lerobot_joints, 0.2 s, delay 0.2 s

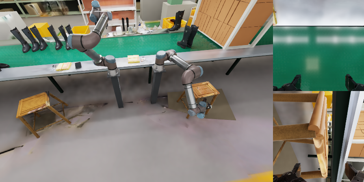R joints -70 -1 50 -68 -32 -73, -424 -835 -267, 76 -63 -17, 13 -12 98, 88. L joints 72 -125 111 -102 -81 -15, 380 370 420, 47 1 -88, 0 100 2, 87. Camera -1172 142 906, 66 -8 -74, -13 -99 -2
{"right_j1.pos": -70.4, "right_j2.pos": -0.8, "right_j3.pos": 50.2, "right_j4.pos": -68.0, "right_j5.pos": -32.5, "right_j6.pos": -73.1, "right_grip.pos": 100, "left_j1.pos": 72.1, "left_j2.pos": -125.4, "left_j3.pos": 111.3, "left_j4.pos": -102.3, "left_j5.pos": -80.6, "left_j6.pos": -14.6, "left_grip.pos": 100}

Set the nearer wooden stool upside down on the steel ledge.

{"right_j1.pos": -69.0, "right_j2.pos": 2.8, "right_j3.pos": 44.6, "right_j4.pos": -60.9, "right_j5.pos": -31.2, "right_j6.pos": -77.7, "right_grip.pos": 82, "left_j1.pos": 72.1, "left_j2.pos": -125.4, "left_j3.pos": 111.3, "left_j4.pos": -102.3, "left_j5.pos": -80.6, "left_j6.pos": -14.6, "left_grip.pos": 100}
